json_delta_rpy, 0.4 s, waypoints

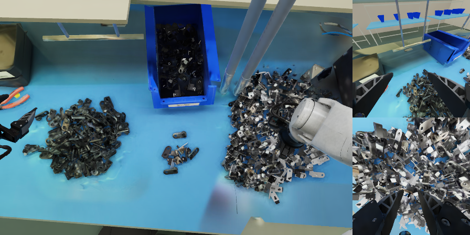R 359 -337 77, 0 -1 -100, 91 -42 1, 36. L 361 413 273, 77 -28 -58, -36 -93 -3, 82. Camera 149 -11 974, 29 2 -96, 7 -100 0

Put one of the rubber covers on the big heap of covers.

{"right": {"position": {"x": 0.7, "y": 0.2, "z": 28.1}, "rotation": {"roll": 0.0, "pitch": 0.1, "yaw": 0.0}, "grip": 0.45}}
